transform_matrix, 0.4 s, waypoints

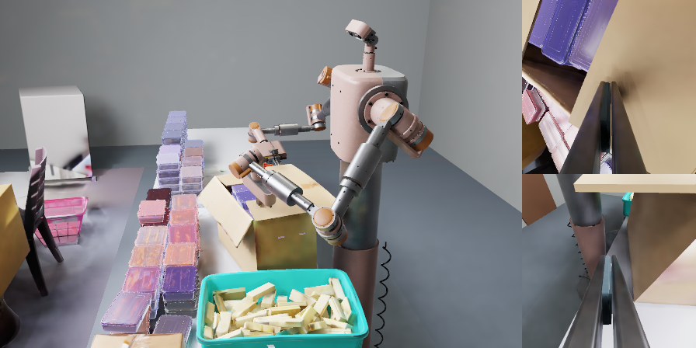R 256 -366 259, -31 83 -47, 94 34 -1, 0. L 393 125 322, -11 -61 -78, -59 67 -44, 0. Camera 563 1774 1029, -10 -93 -34, -99 10 0
right matrix: -0.157 0.939 -0.305 0.256 0.445 0.343 0.827 -0.366 0.882 -0.006 -0.472 0.259; gripper: 0.000
left matrix: -0.799 -0.591 -0.106 0.393 -0.417 0.673 -0.610 0.125 0.433 -0.444 -0.785 0.322; gripper: 0.000

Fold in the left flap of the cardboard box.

right matrix: -0.157 0.939 -0.306 0.256 0.446 0.344 0.826 -0.366 0.881 -0.007 -0.473 0.259
left matrix: -0.799 -0.591 -0.109 0.393 -0.416 0.674 -0.611 0.121 0.435 -0.443 -0.784 0.305
